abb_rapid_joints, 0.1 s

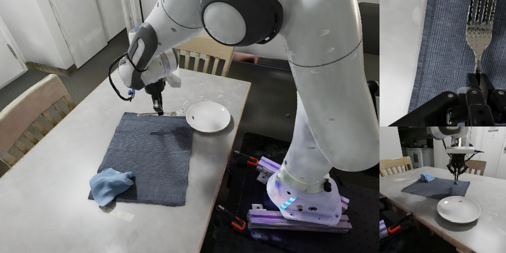R joints 19 29 -36 -121 23 139 -59, 526 -166 92, -9 -2 -100, -43 90 2, 8. Camera 172 454 741, 24 -65 -72, -94 -34 0
MoveAbsJ [19.4,29.4,-36.0,-121.5,22.7,139.3,-58.6], vmax, fine, tool0;
g_MoveTo 7.7;

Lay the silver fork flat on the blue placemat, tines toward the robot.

MoveAbsJ [19.1,37.0,-35.0,-112.6,26.9,135.4,-44.8], vmax, fine, tool0;
g_MoveTo 0.0;
